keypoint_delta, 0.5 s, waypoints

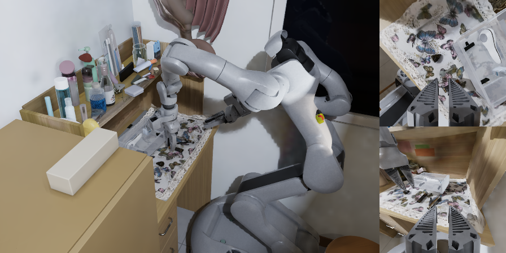R 92 999 1490, -84 53 11, 13 1 99, 38. L -93 1017 1320, 0 100 8, -51 -7 86, 31. Camera 1090, 0 56 83, 100 0 0

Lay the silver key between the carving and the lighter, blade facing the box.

R500500500499500495500500504 L483450520418476532479510487
